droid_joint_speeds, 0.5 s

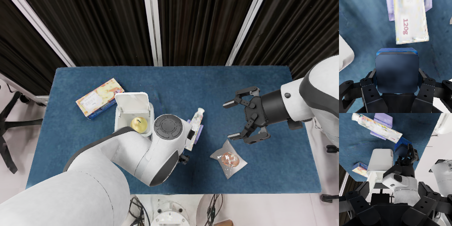R joints 6 -22 -13 -141 40 106 19, 400 -145 336, -6 69 -72, -100 -8 0, 85. L joints -1 0 -34 -153 -5 153 -46, 339 11 93, -3 -3 -100, -48 -87 4, 62. Camera 204 10 864, 37 2 -93, 5 -100 0

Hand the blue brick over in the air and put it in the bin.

[0.10, -0.01, 0.14, -0.06, 0.13, 0.15, 0.10, 0.00, -0.38, -0.31, 0.71, -0.04, -0.66, -0.20, 1.51, 0.74]
